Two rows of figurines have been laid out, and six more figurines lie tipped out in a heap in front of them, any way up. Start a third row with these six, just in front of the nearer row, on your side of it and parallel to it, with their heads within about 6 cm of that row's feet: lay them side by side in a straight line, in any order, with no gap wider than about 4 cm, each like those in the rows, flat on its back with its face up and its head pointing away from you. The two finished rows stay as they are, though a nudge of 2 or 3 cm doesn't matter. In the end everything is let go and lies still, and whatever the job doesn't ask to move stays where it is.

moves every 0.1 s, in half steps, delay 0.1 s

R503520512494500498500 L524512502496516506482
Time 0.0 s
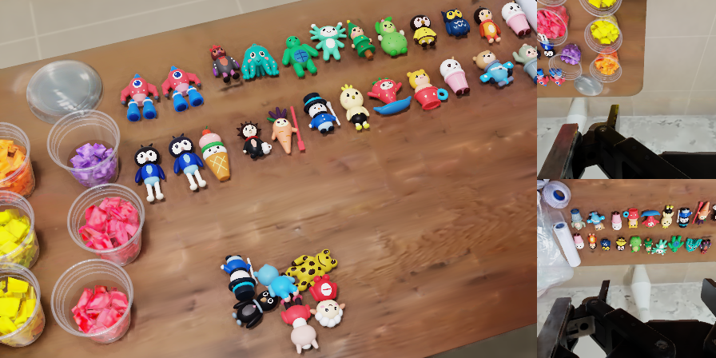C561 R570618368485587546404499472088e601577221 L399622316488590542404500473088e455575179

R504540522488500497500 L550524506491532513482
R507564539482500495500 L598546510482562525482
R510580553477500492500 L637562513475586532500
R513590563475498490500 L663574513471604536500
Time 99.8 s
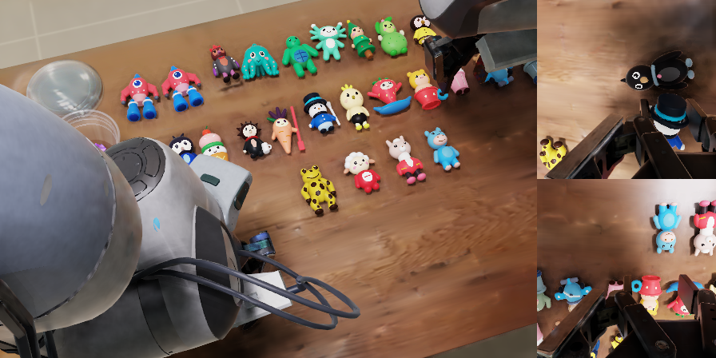C561 R565692395499600499406499467050e579553305 L491711330522597508408524470038e451557267

hold
hold
hold
hold
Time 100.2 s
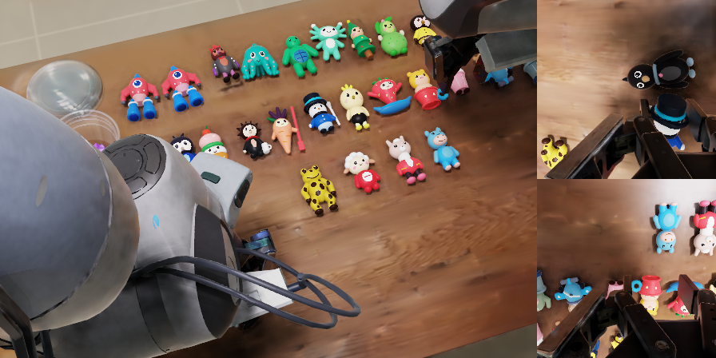C561 R565692395499600499406499467050e579553305 L491710330522597508408524469038e451557267

R485498489501498512509 L500478500
R472492480502498526509 L500456500
R453484460504496548508 L503430510495482492490
R443474441507496561500 L507414519491464483490
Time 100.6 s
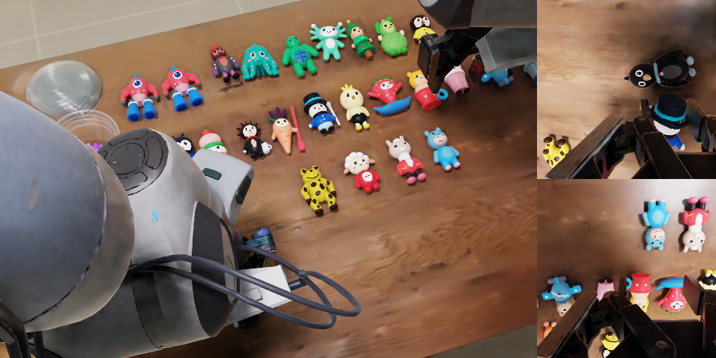C561 R561692395490599498406490466059e579553304 L491708330522597507408523468038e450556264

R440464429510496569500 L513418539480434470490
R438458421512496573500 L521428556471410460490
R437452417512496575500 L528442575460394453490
R436452419512496577500 L533454589452388448490
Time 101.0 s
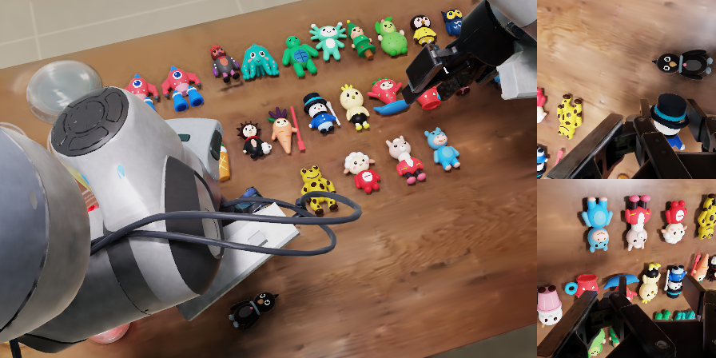C561 R550690387454589503417458463059e580552300 L493696334533594506428529438038e447552256

R434452420512496577500 L532460597444388447490
R434454422512496577500 L534464601438390447490
R432454424512498577500 L534470603430392446490
R432456426512498579500 L536474605424396448490
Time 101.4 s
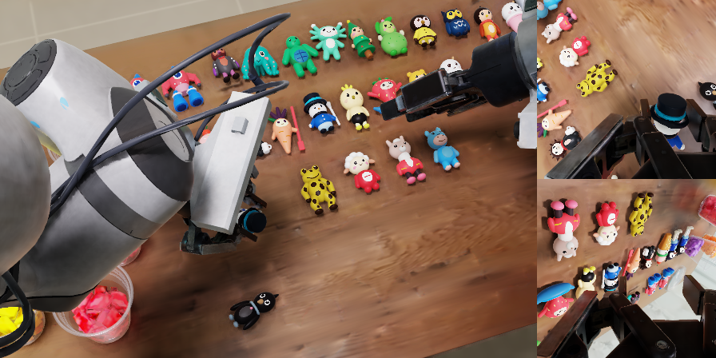C561 R538683376422562506442431458059e583551297 L497687343553585505481517403038e444553257

R431464430510500577500 L535476607418400447490
R433472434508500577500 L533478611414404447490
R432490452505500559500 L533478613410410448490
R430504468503500542500 L531478613406414448490
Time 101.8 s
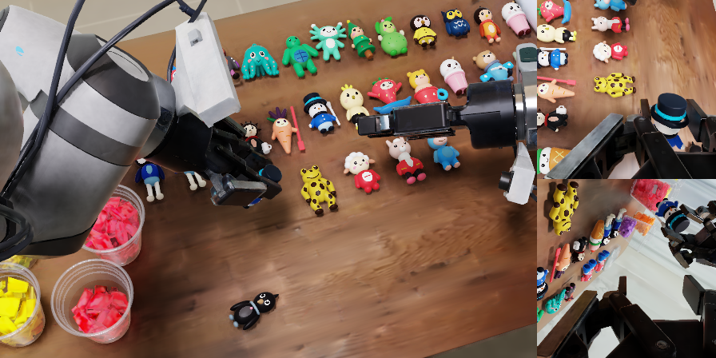C561 R526676366404526508473417451059e583553303 L502680353571571503530474408038e443555265

R437512485498500524500 L527482607413428455490
R439510491497498512500 L524488598421438459490
R458502497496496506500 L517496584439454467490
R474496498 L514502573454464472490
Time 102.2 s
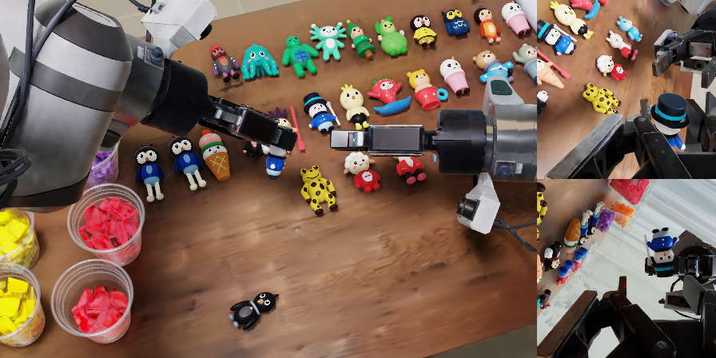C561 R517677363401513510484415450059e581557313 L506675363582557501547432444038e441559273

R490496497 L509508559474476480490
R496498498 L504510548487482487490
R496500496 L503512540495488490490
R496500496 L501510536499490492490
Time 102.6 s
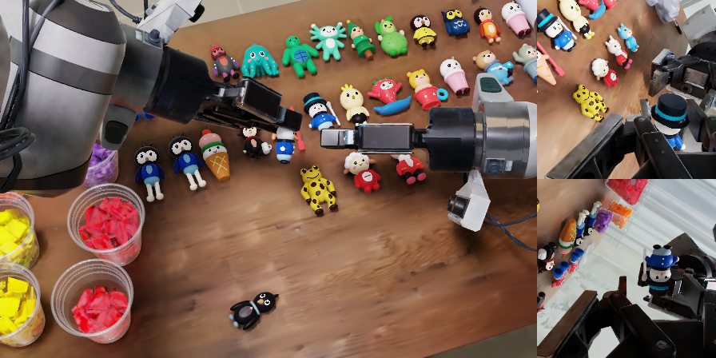C561 R516677364401512509485415449059e580557314 L507674367586551500547421460038e441561278

R496500496 L499512536501490492490
R496500496 L499512536501490492490
R498500496 L499514532500494494490
L500514522
